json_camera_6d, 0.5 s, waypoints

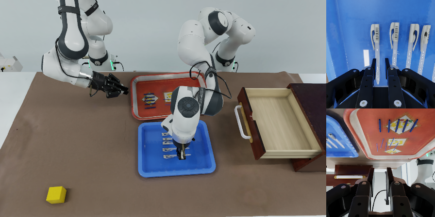R -176 -84 944, 81 26 53, -12 -81 58, 20. L 72 197 909, -2 59 80, -6 -80 59, 19. Camera 875, 2 -59 -81
{"right": {"position": [-0.176, -0.084, 0.944], "rotation": [-0.571, 0.533, 0.625, -0.120, -0.807, 0.578], "gripper": 0.020}, "left": {"position": [0.072, 0.197, 0.909], "rotation": [-0.998, 0.036, -0.048, -0.058, -0.804, 0.592], "gripper": 0.019}}

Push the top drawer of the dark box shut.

{"right": {"position": [-0.176, -0.084, 0.944], "rotation": [-0.570, 0.533, 0.625, -0.120, -0.807, 0.578], "gripper": 0.020}, "left": {"position": [0.081, 0.162, 0.875], "rotation": [-0.998, 0.048, -0.036, -0.060, -0.808, 0.586], "gripper": 0.020}}
